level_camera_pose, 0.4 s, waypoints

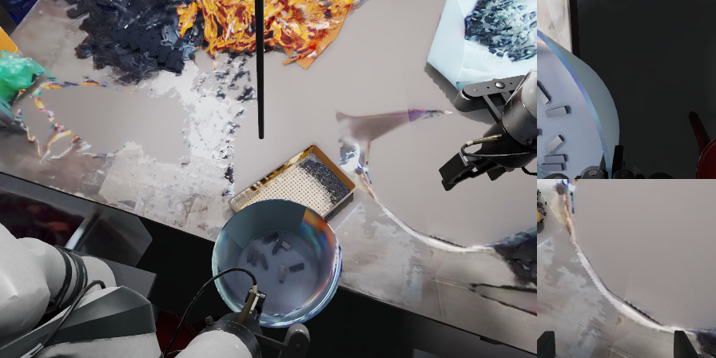R 363 648 275, -5 100 -6, 97 6 24, 89. L -21 713 48, 15 94 31, -35 35 -87, 5. Camera 851, 1 92 39, 100 -1 0
R591662319495600494597506524089 L495678262515594531465535413005

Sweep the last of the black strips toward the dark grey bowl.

R590662319495600493597507524089 L496679277504594533488534407000
